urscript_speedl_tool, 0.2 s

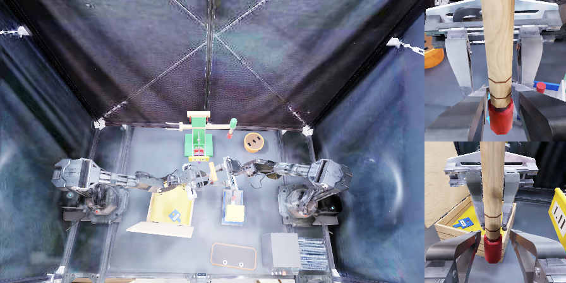R 47 1051 306, -94 27 -20, -21 -2 98, 38. L 41 1029 302, 93 28 23, 24 1 -97, 18. Camera 1229, 5 91 42, 100 -5 0

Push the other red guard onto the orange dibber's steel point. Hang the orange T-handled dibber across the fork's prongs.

speedl(in_tool([0.003, -0.013, -0.135, 0.00, 0.03, -0.02]), a=5) # right
rq_move(87) # right
speedl(in_tool([-0.010, -0.008, -0.015, 0.01, -0.03, 0.02]), a=5) # left
rq_move(255) # left
